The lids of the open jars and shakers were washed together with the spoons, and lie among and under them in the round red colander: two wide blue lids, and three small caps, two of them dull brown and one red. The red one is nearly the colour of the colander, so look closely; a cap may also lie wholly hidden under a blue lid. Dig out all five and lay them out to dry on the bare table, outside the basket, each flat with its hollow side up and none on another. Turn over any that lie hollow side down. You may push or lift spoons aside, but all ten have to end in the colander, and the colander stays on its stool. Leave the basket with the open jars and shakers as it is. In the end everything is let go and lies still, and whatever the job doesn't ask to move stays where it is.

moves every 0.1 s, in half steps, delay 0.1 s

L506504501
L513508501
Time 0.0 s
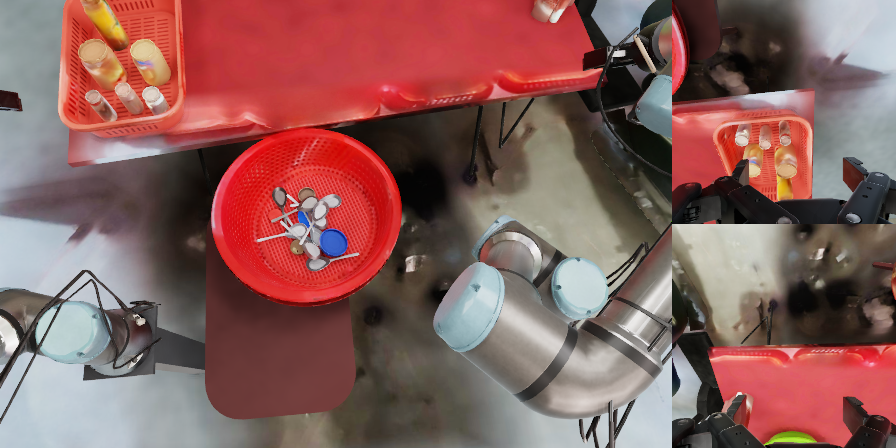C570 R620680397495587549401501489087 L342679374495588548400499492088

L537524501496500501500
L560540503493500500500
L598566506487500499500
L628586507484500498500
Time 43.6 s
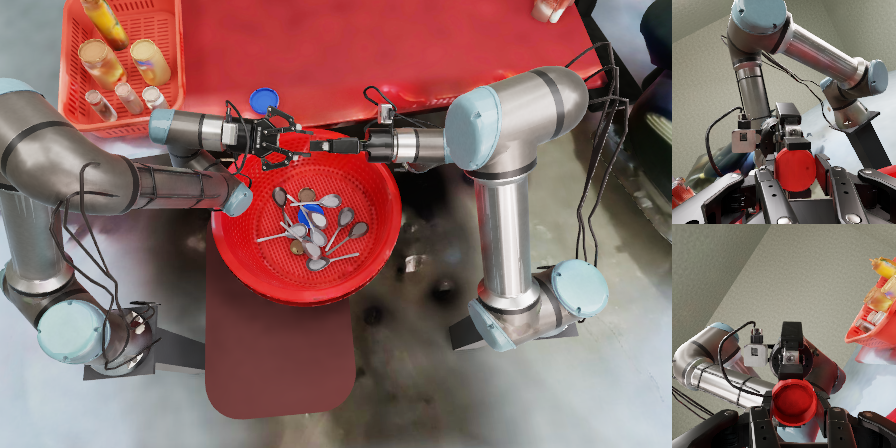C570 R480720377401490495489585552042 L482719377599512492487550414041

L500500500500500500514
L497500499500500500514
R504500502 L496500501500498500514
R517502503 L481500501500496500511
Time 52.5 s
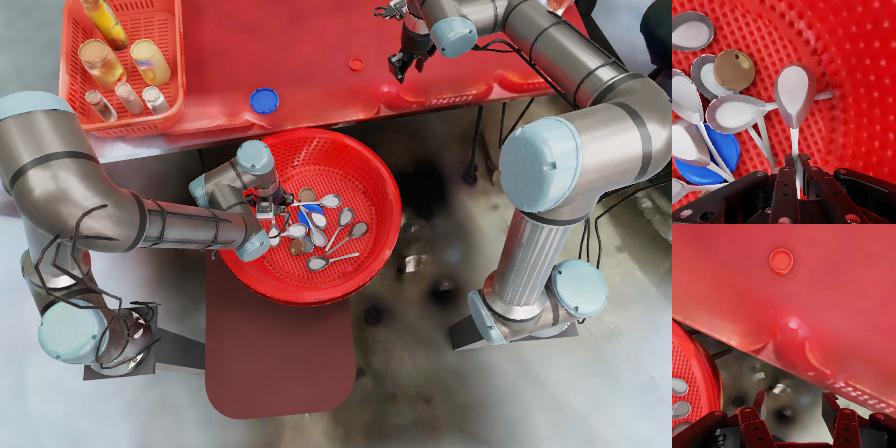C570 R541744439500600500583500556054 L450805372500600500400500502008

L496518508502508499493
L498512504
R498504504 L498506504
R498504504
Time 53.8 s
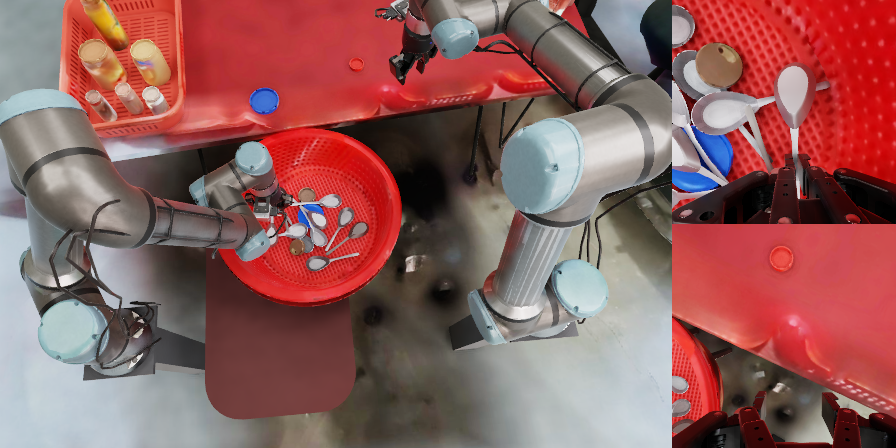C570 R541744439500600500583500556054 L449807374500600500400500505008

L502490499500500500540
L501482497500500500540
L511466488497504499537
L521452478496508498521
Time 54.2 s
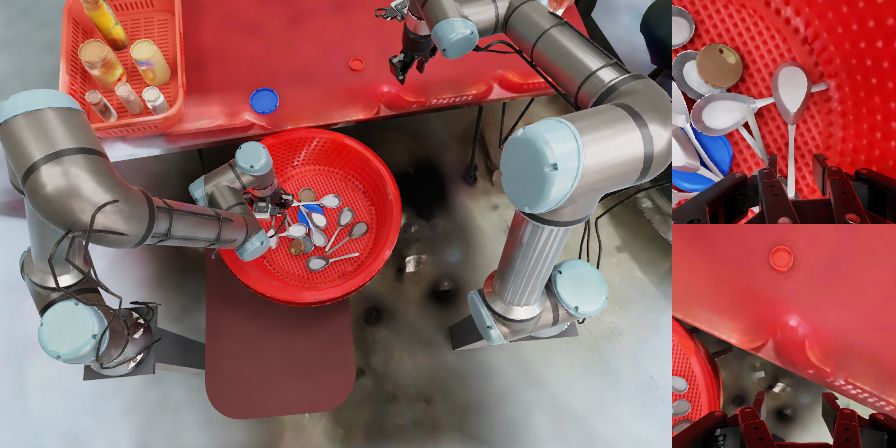C570 R541744439500600500583500556054 L449806373500600500400500505048

L544446451491520497510
L566442426488530496510
L586456403484540494500
L599472386483546492500
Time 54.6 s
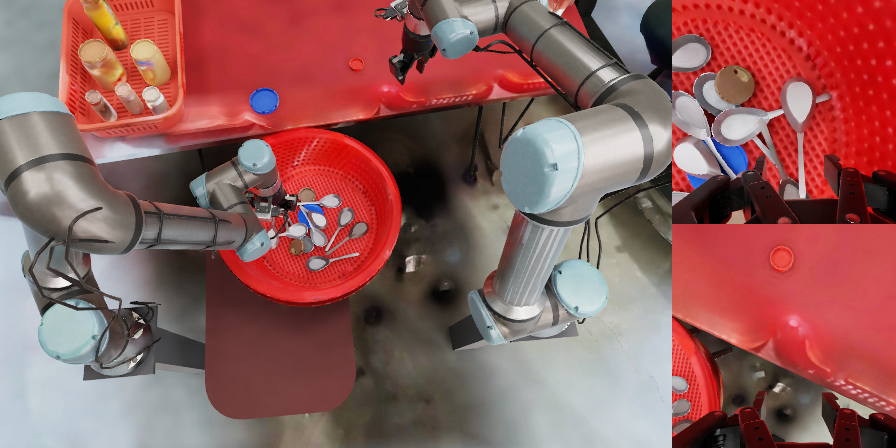C570 R541744439500600500583500556054 L454800367501600496401501514058

L594496390484544494500
L584514399486540493500
L562528424489530495500
L541536446492520498500
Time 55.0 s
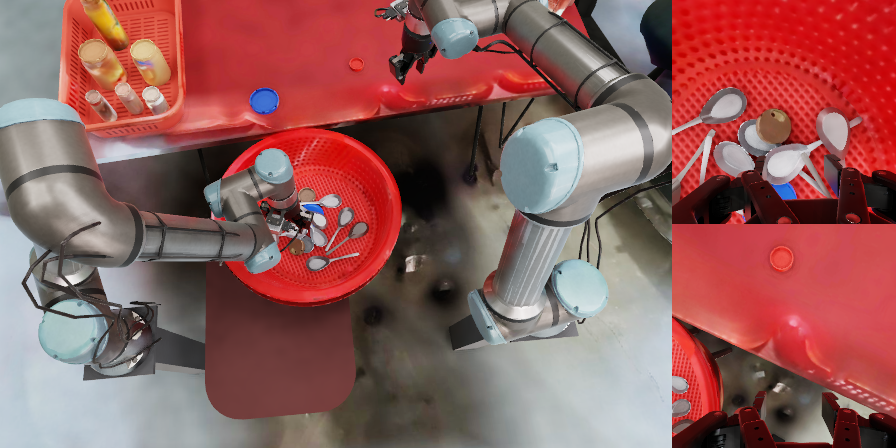C570 R541744439500600500583500556054 L465800355502599490405505531058

L526530468494512499500
L514520481497506499500
L509512489
L505506494
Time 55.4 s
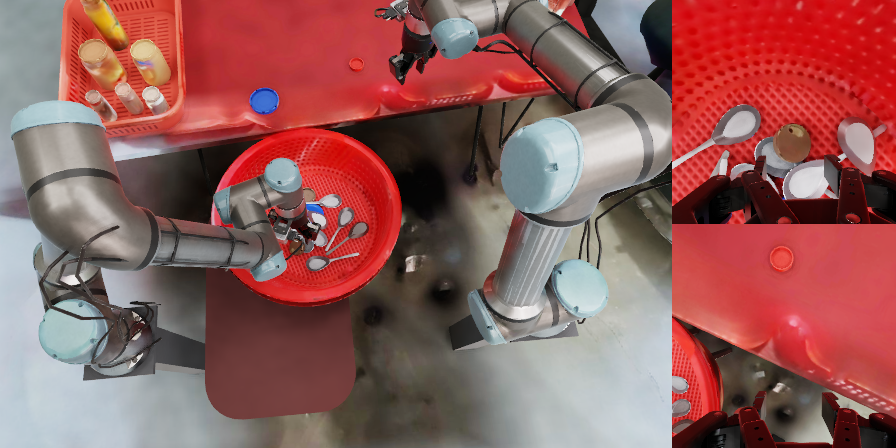C570 R541744439500600500583500556054 L468803351502599488407506535058

L504502495
L502500496
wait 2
L496504493505504487500
L490506490509510474500
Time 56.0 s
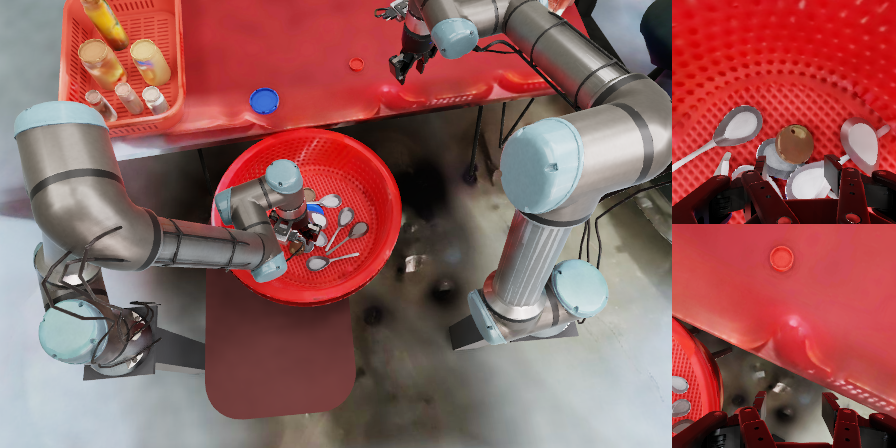C570 R541744439500600500583500556054 L468804351502599488407507535058

L488508486516514463500
L489506488515512465500
L487506487517514462500
L485506486518514459500
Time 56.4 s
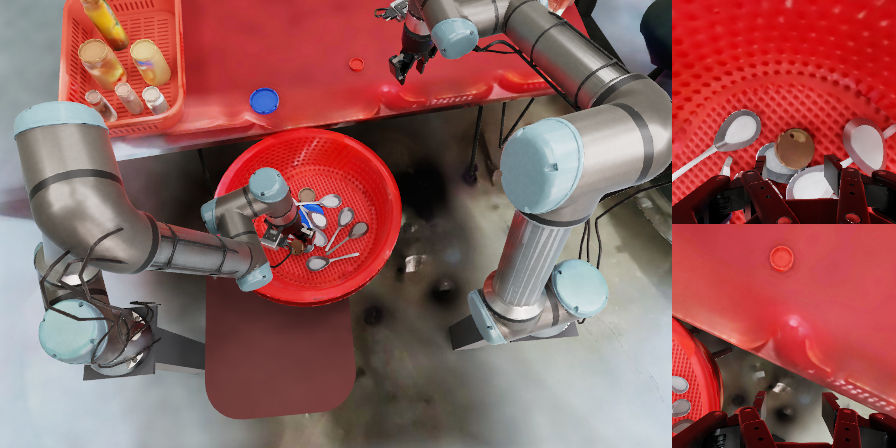C570 R541744439500600500583500556054 L467805350516599493410517541058

L482508484520516455500
L484508484516514463500
L490512490513510472500
L497516492508508483500
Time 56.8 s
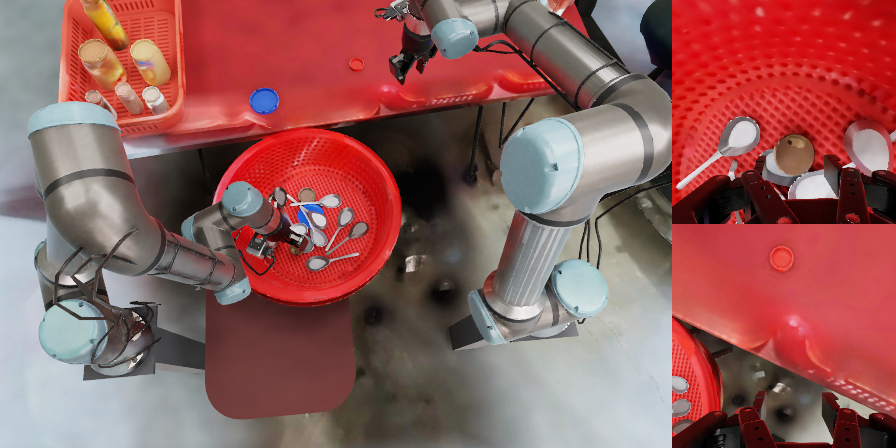C570 R541744439500600500583500556054 L465806348532595499417528547058

L502518496503504491500
L506524498
L509526499
L512528499
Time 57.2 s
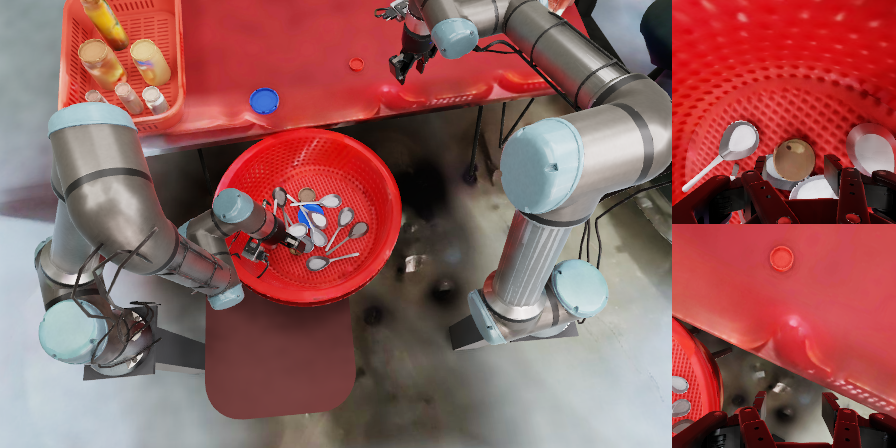C570 R541744439500600500583500556054 L465808348535594500419531549058

L512530499
L510524500
L507516500
L504510499
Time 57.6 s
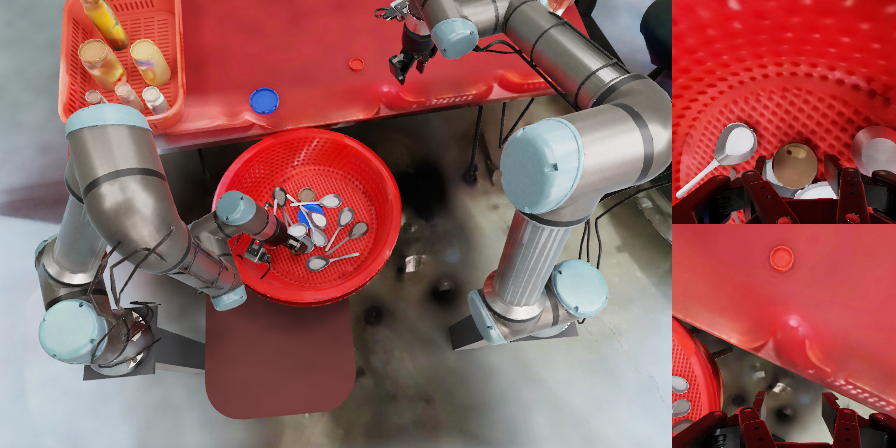C570 R541744439500600500583500556054 L467811348535593500419531549058

L503504501
hold
hold
hold
L502500499500500500460
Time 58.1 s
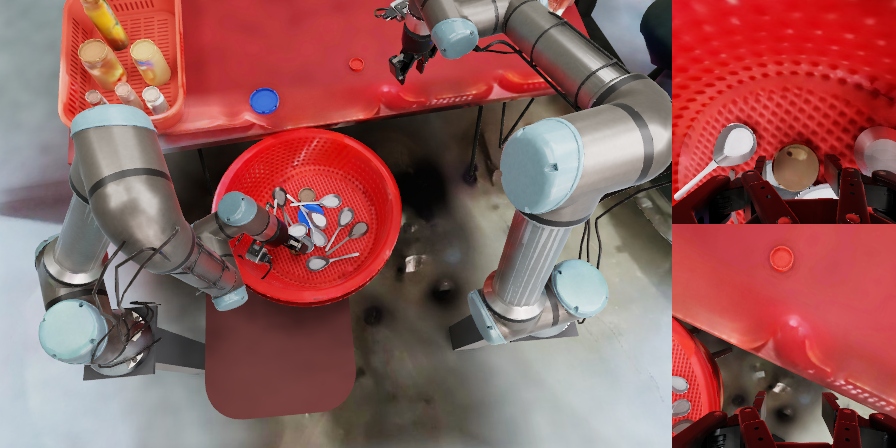C570 R541744439500600500583500556054 L467812348536593500419531549058

R498500501 L500500500500500500460
R488504511503512508500 L500502500500500500460
R476508519507522514500
R454512539514546534500 L500498500500500500460
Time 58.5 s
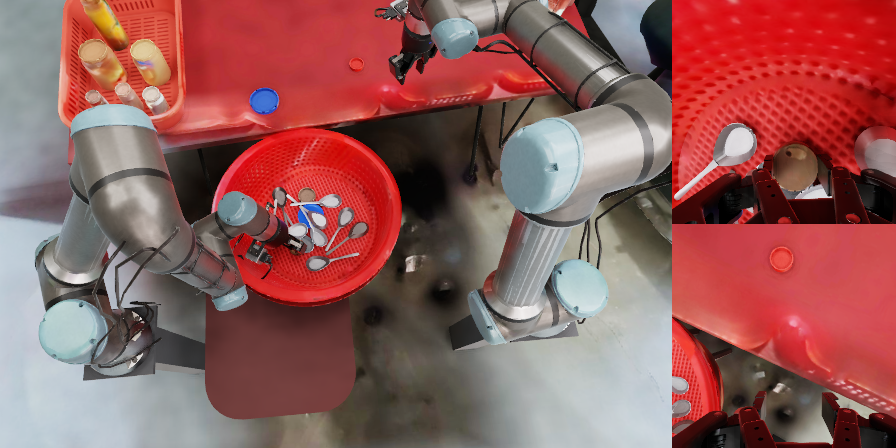C570 R540744440499600501584501554054 L467812348536593500419531549044

R435514554520566551500 L500496500500500500460
R414506566523590574500 L500484500500500500460
R399494571524606592500 L500472500
R392466559518612611500 L503444508499498503490
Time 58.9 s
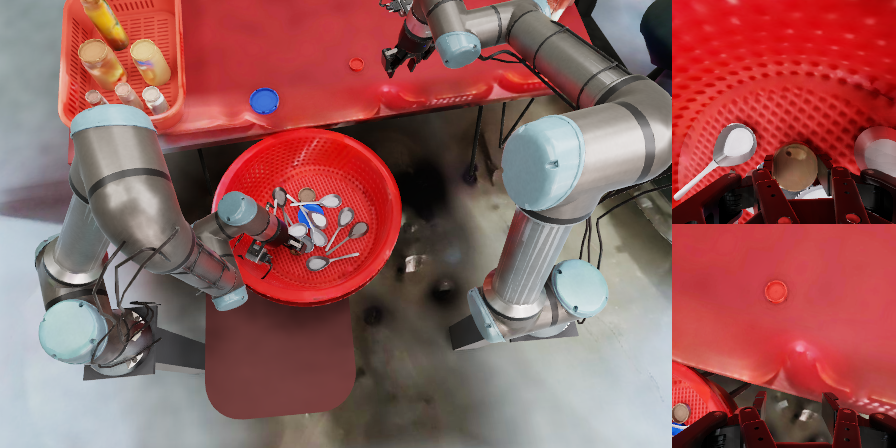C570 R532746447478597514594517528054 L467811348535594500419531549044

R393444541511610623500 L504422517499494503490
R401416504501598633500 L510400544497484509490
R413394472492584638500 L516384569496474515490
R430384436485564631500 L523382608494460523490
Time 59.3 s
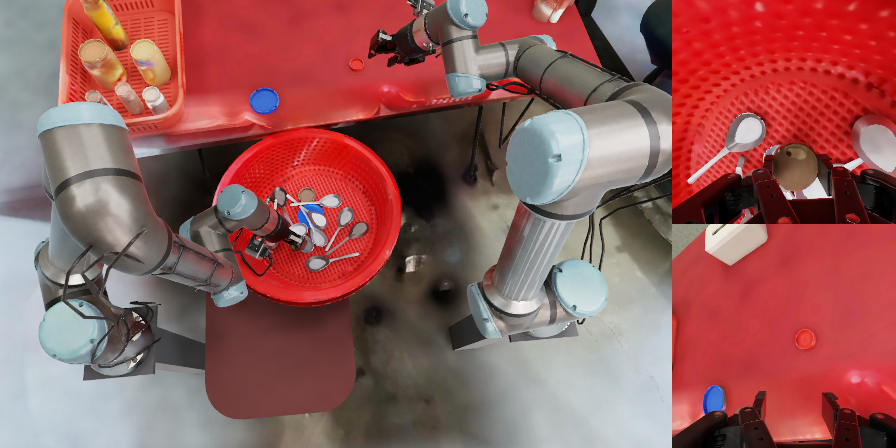C570 R519739452444574537577563489054 L468802350533594500416529546044

R442380411481548624500 L528380638491448530490
R459398404480530603500 L534384663490438536490
R470416407482518584500 L538388680488432539490
R483444429488510557500 L537396678488434539490
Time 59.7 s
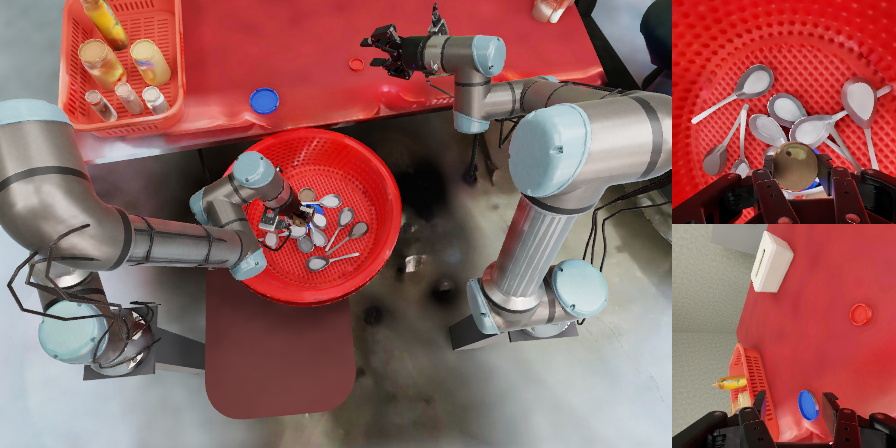C570 R512725442423543546534590472054 L472789367520598502405519525044

R490468453492504534500 L535404672490436538490
R496484473495502518500 L526422645491446533490
R498494487497502509500 L520436619492456527490
R501500494 L512456581495470518490
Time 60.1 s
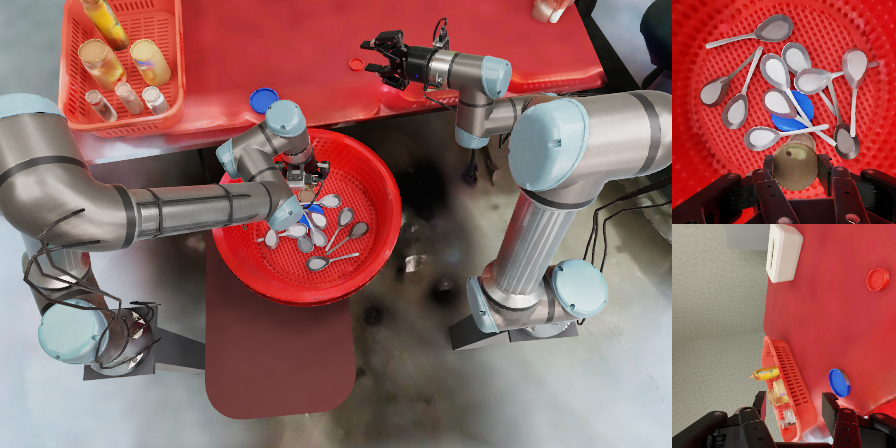C570 R511721437418533546520593469054 L476778387505600501400505500044

R501502497 L506474552496480512490
L502486528499490506490
L500494514499494503490
L500498507
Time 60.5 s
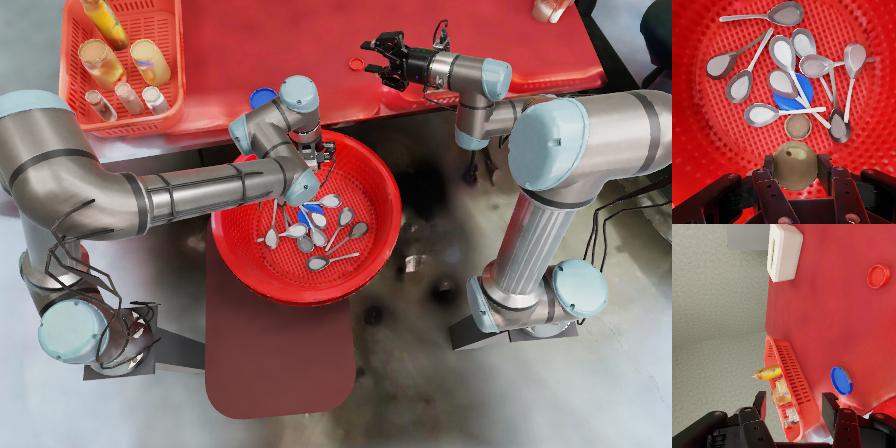C570 R511721436418533547519593469054 L477775392500600500400500492044

hold
hold
hold
hold
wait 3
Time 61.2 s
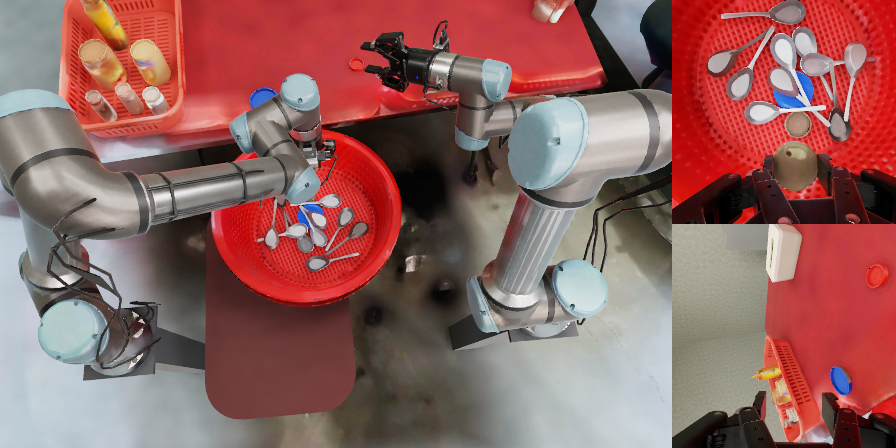C570 R511721436418533547519593468054 L477775393500600500400500491044

R500498500500500500506 L501494497498498497490
R500498500500500500506 L501490497496496493490
R496496498503498501506 L504468488487488477490
R493494493506496501506 L506444481480480463490
R476486475516490506500 L510410472466468439490
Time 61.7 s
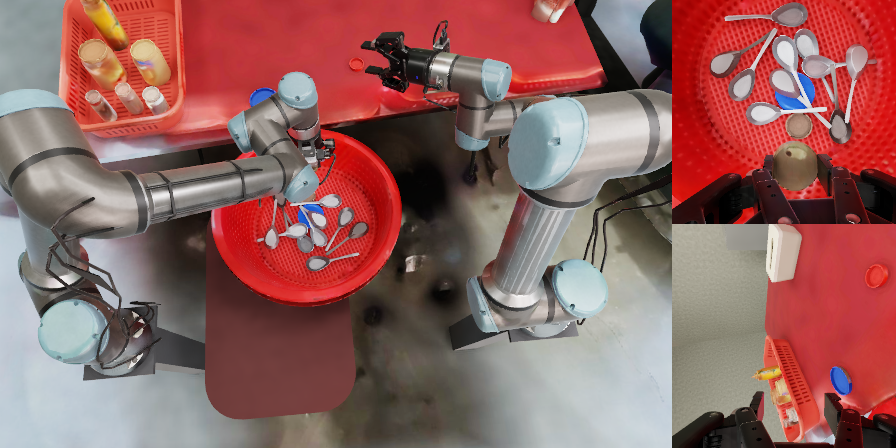C570 R511721436418533547519593469060 L477773392505600497401505488044

R462478458527486511500 L513382462456456421490
R441472424542476515500 L514358457446448403490
R425466396555470521500 L516340453441444395490
R418468365565464524500 L513334452440442393490
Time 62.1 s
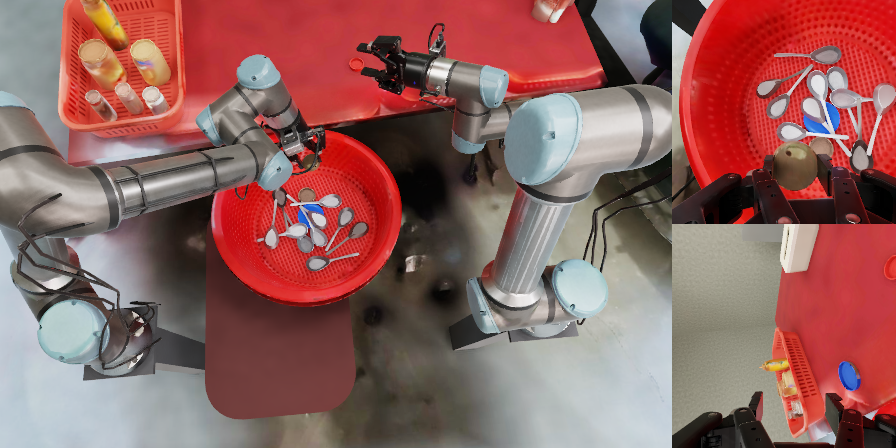C570 R506718431413523545516597482060 L479760388539590483412532466044

R416472342570460525500 L512334453441444395490
R426486323570458525500 L508344456445450402490
R432498311569458523500 L505354458450454408490
R445514305567458520500 L502370460454460418490
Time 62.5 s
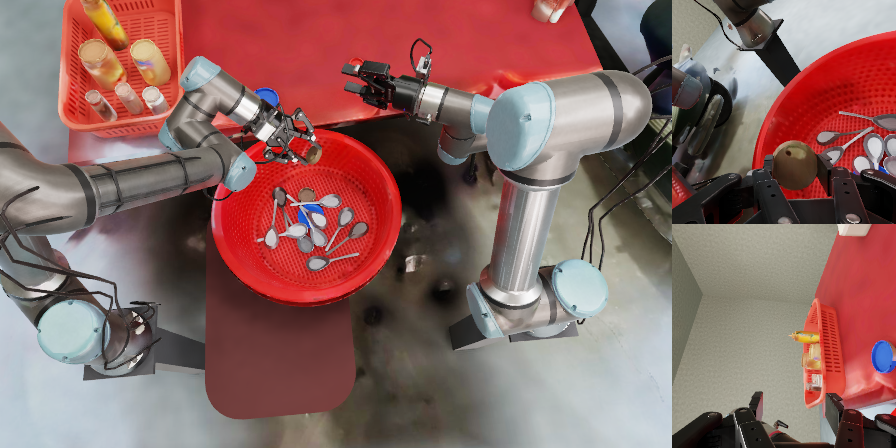C570 R496715413406502533506599512060 L482741384578560480443553438044

R454528301566460518500 L499384462458462424490
R466536311561462514500 L497398463462468434490
R473542322555466513500 L496408466466470439490
R481540351546472510500 L497426471471476450490
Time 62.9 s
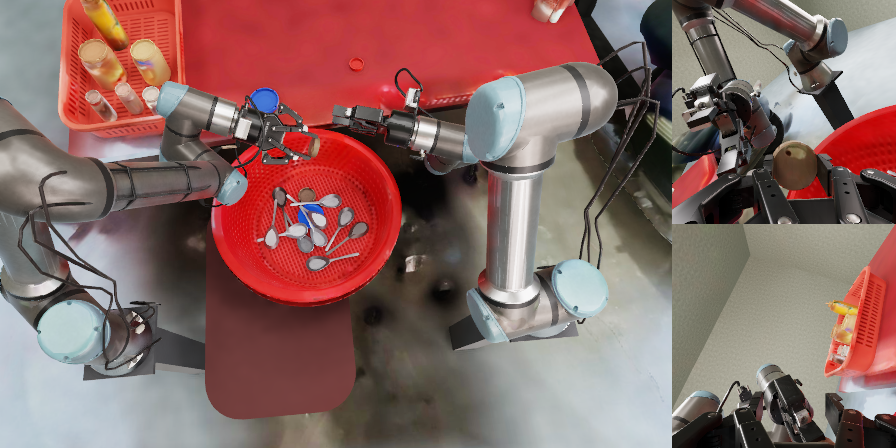C570 R491718390402488516495592538060 L482727380594530487471555422044

R487536378537478509500 L498440475476480458490
R491526416525484505500 L498460482484488472490
R494518448517490503500 L498476487490492482490
R495510472508494502500 L499486491494496492490
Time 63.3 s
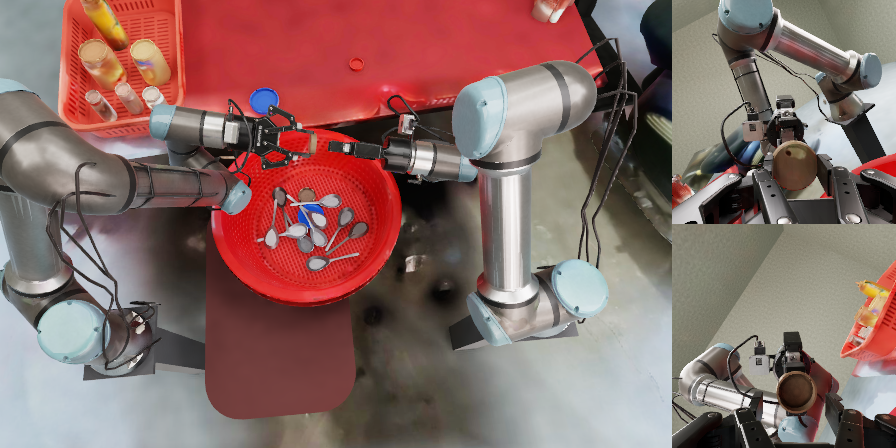C570 R490722376402484506489586550060 L482720378599514492486551415044

R497504485 L499494496
R497502492 L501498497
R498500497
hold
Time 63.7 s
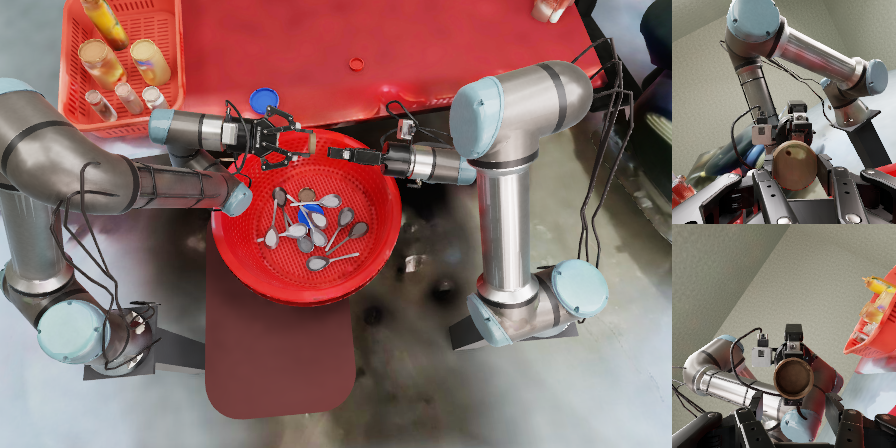C570 R489723375402483505488585551060 L482720378599512493488550414044

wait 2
R497498499501498497500
R496498501501498494500
R490494507499496484500
R485490510499496474500
R480486513498494465500
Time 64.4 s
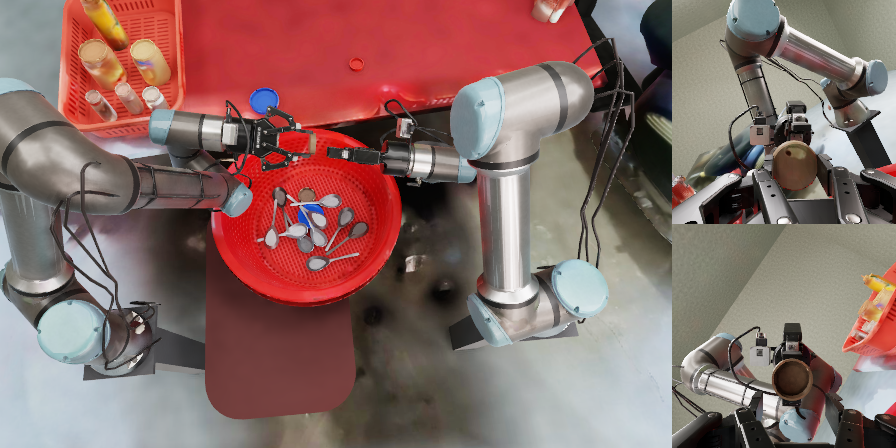C570 R488722375401487503491586551060 L482720377599512493488550414044

R477484516497492461500
R474486515497492463500
R472488512496492466500
R470494506498494475500
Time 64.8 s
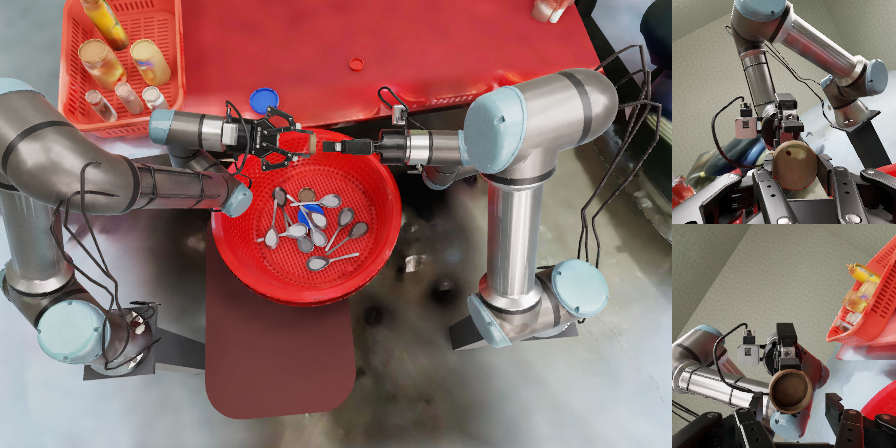C570 R485721378400503501503587550060 L482720377599512493488550414044

R468498503499496484500
R470500501500498490500
R473502499
R480500499
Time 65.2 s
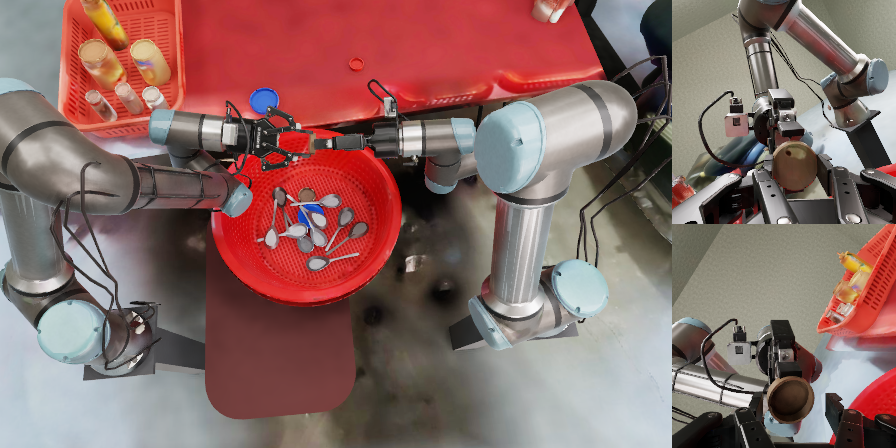C570 R482721378400510499508587549060 L482720377599512493488550414044

R487498499
R493498500
R496498501
hold
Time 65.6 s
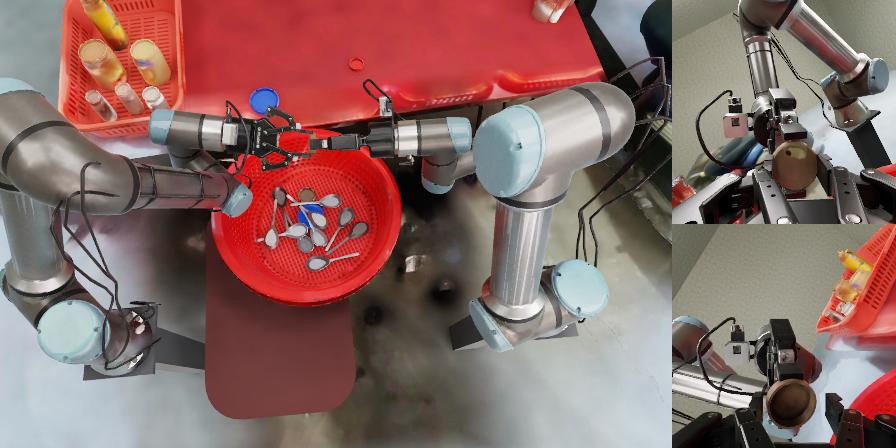C570 R480721378401510499509587549060 L482720377599512493488550414044

hold
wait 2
R502498499500500500460
R502498499500500500460
R502498499500500500460
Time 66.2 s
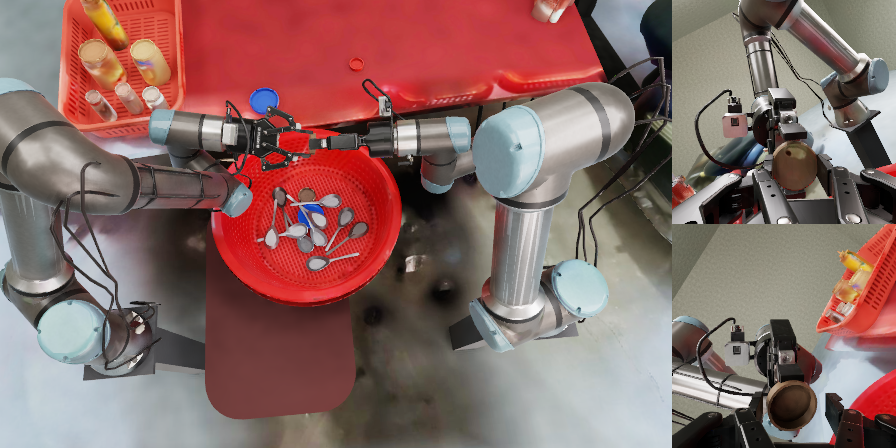C570 R480720378401510499509586549060 L482720377599512493488550414044

hold
R502500499500500500460
R500502500500500500460
R500502500500500500460
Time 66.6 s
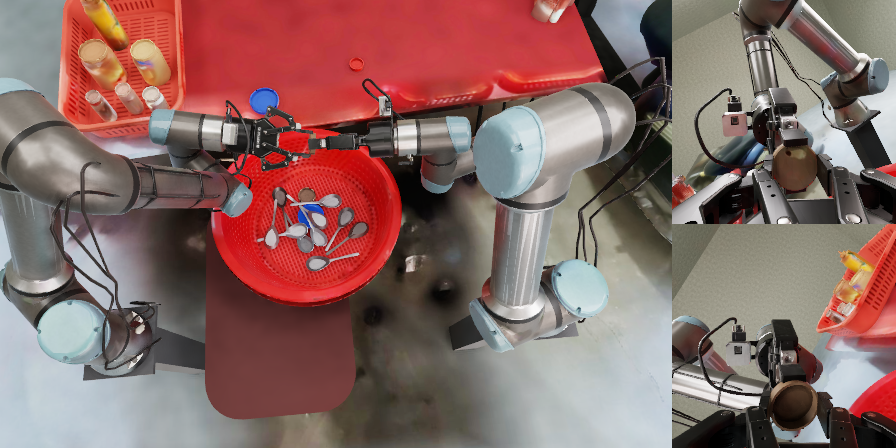C570 R480720378401510499509586550046 L482720377599512493488550414044

R500502500500500500460
L499498498502500499514
L499498498502500499514
R503502501 L497498499500500500514
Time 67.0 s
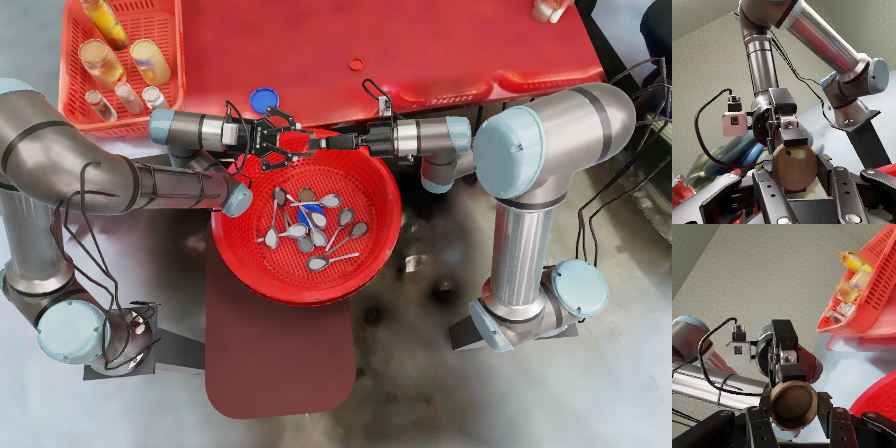C570 R480720378401510499509586550046 L482720377599512493488550414044

R506502501 L494498499500500500514
R520500501 L479498502500496500511
R533500502 L465498502498494501500
R548502511498500494490 L450510505498490508500
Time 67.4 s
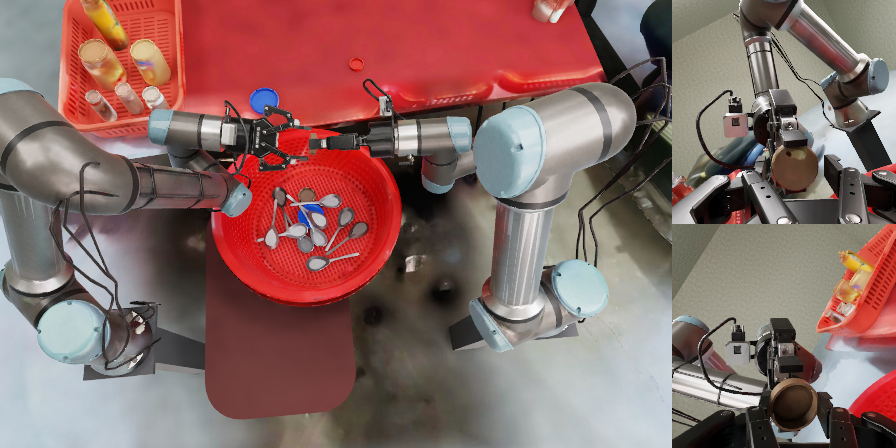C570 R481720378401510499509586550046 L481720377599512493488550414058

R560504517499500491490 L438522508497486517500
R562514531499500481490 L444554509493484536500
R559522540500500476490 L452582508488484554500
R553532553499500467490 L471620507481484576500
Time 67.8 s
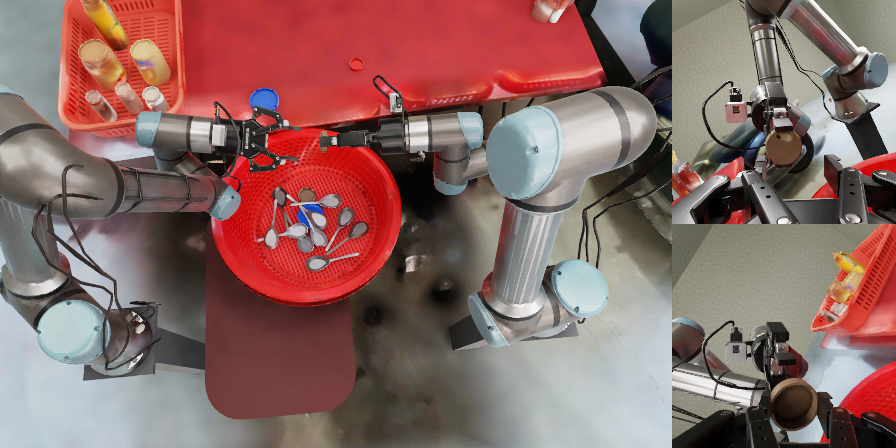C570 R488721381401516499513586549046 L474723378598521499489548413058

R548542564499500460490 L485648506475484592500
R551554582500500450490 L494678502469478608500
R554566597500500440490 L498696501463472620500
R564578619501498427490 L499712498460460629500
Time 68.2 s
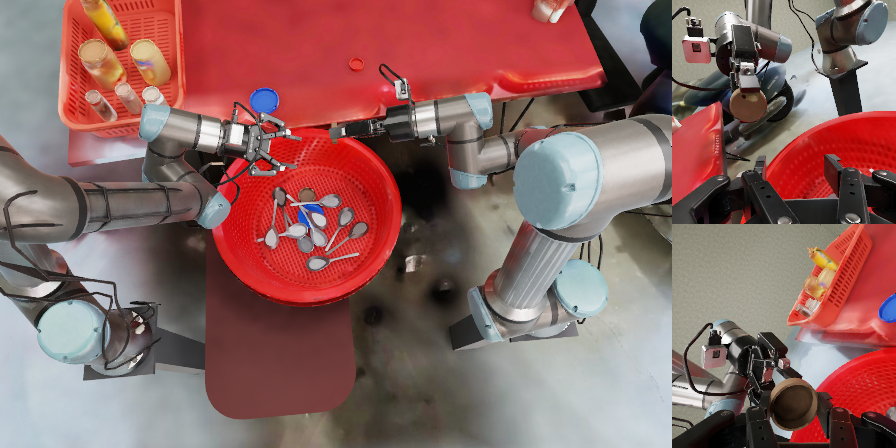C570 R493726390406533500529582549046 L474741380583556502481531407058

R573588636500498415490 L500718500458450635500
R584600656499498402490 L497718499465442633500
R593606672500498393490 L497714499470438630500
R598610683500498386490 L497704499479444611500
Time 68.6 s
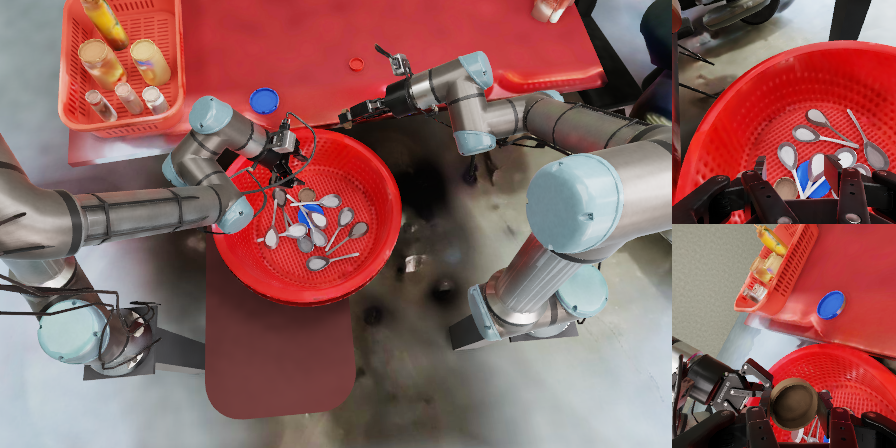C570 R502738408423564500556567549046 L475767381541591501492505400058

R602614689499498382490 L497694499485450592500
R600616690501498384490 L497672499493464565500
R599618689500498386490 L497656499496476544500
R591624673500498401490 L497628499498486526500
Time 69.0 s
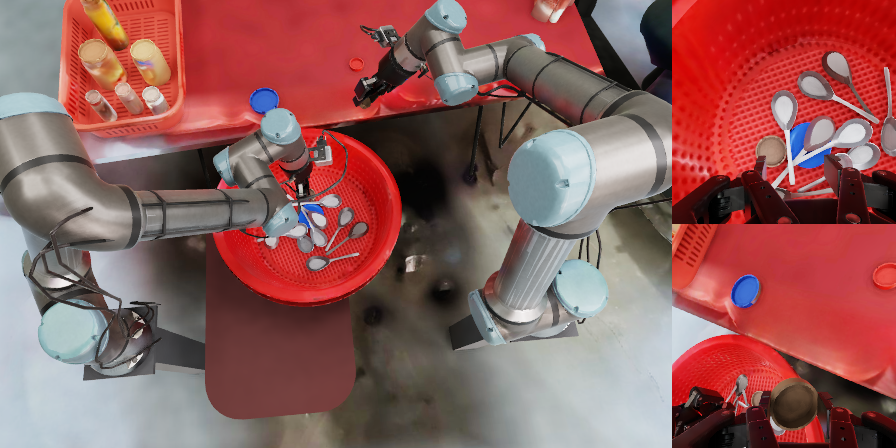C570 R514752430462593500580533549046 L475790381506600500510500401058

R581630658500500415490 L497604499499494513500
R564632626500500440490 L497570499500498507500
R550634602501500458490 L497544499
R534618571500500476490 L499524498
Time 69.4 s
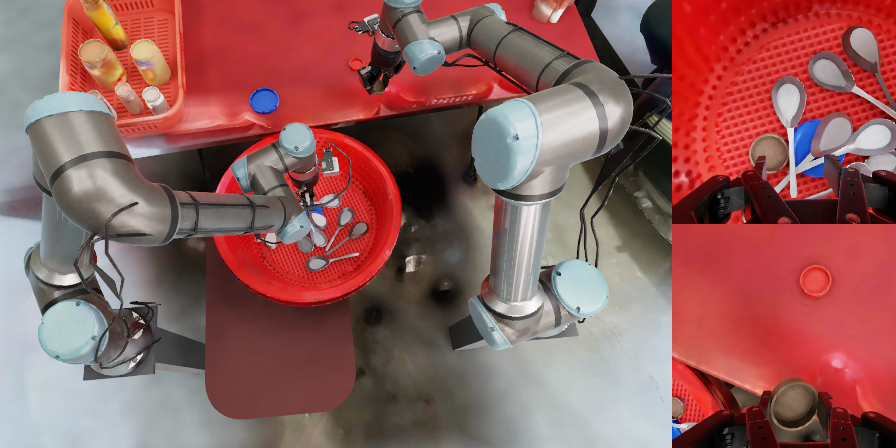C570 R523767448494600500587505550046 L475801381501600500513500401058

R523604548500500486490 L499514498
R513576530500500493490 L499508498
R508556519 L499506498
R505536511 L497504499
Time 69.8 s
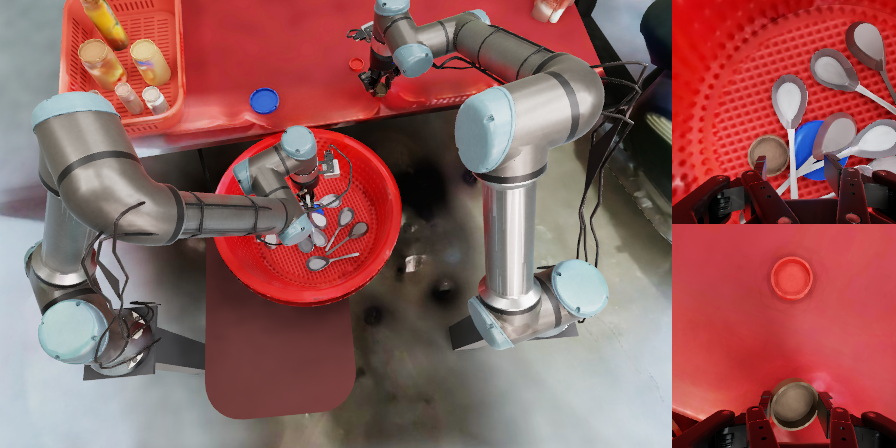C570 R526778453500600500587500550046 L475802381500600500513500401058

R503522508
R502512506
R501508504
R502506503
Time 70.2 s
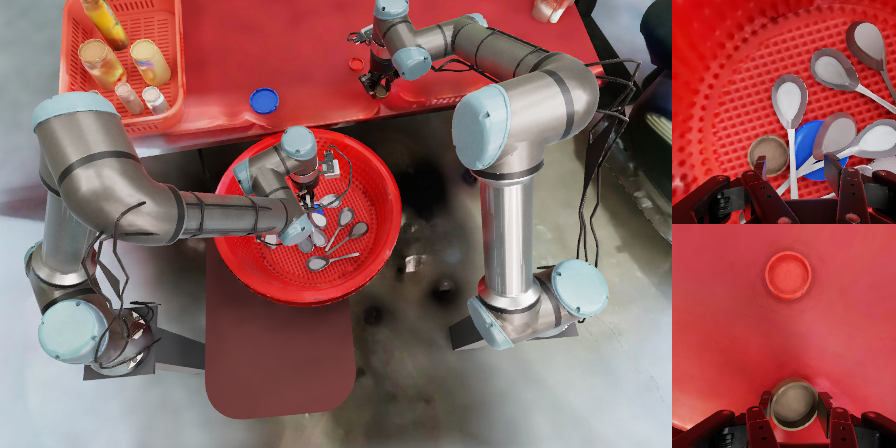C570 R526780454501600500587500550045 L475802381500600500513500401058

R501504502
R501504502
R501504502
R501504502
R501504502
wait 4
R500496500500500500514 L506506501500498500464
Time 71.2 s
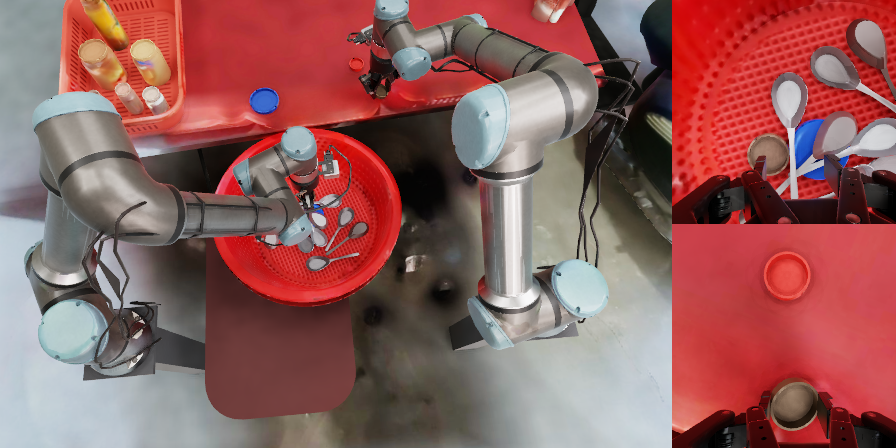C570 R526781454500600500587500550045 L474803381500600500513500401058

R500490500500500500513 L508514502500498500464
R500486500500500500513 L511520502500498500464
R500482500500500500513 L515524504
R500482500500500500512 L514522503499500498478
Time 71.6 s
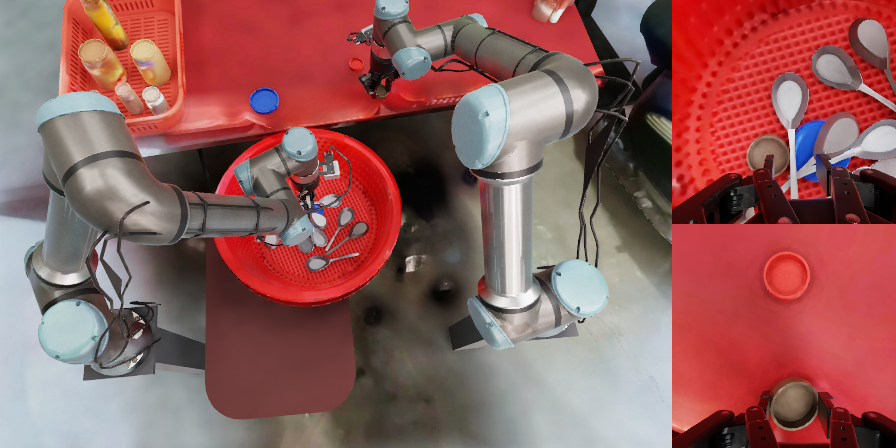C570 R526781454501600499587500550059 L475804381499600500514500401027

R498474501 L509524503499500498494
R498468501 L508526502
R498464501 L506528501
R498462501 L504530502
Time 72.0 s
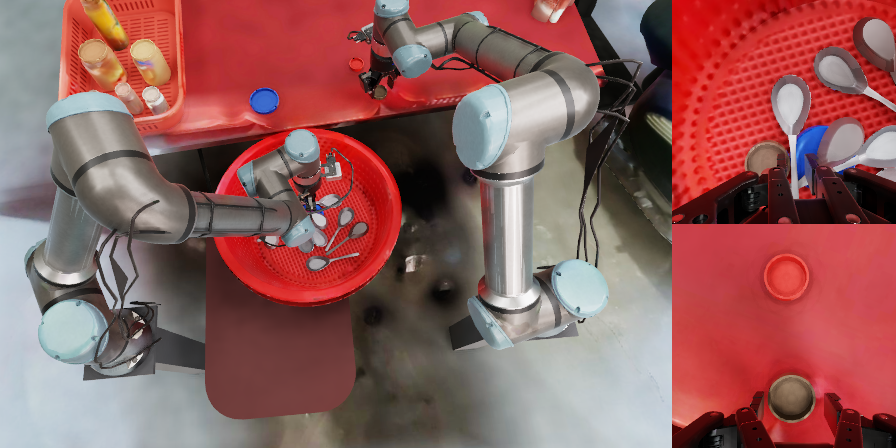C570 R526778454501600499587500550058 L476808381500600499514500401021

R500460500 L504530502
R500468500 L503522501
R500474500 L503514501
R498482501 L503508501
